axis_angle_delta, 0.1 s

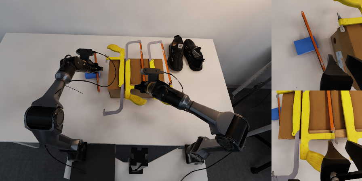R 277 -46 201, 53 14 -84, 4 -99 -14, 32. L 402 234 167, 50 -21 -84, -17 -98 14, 30. Camera -105 16 886, 46 -1 -89, 2 -100 2

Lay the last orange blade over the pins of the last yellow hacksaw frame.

right position: 0.0 0.0 0.0; gripper: 3.1
left position: 0.9 2.7 2.1; rotation: 0.00 -0.02 1.00 12.5; gripper: 3.6
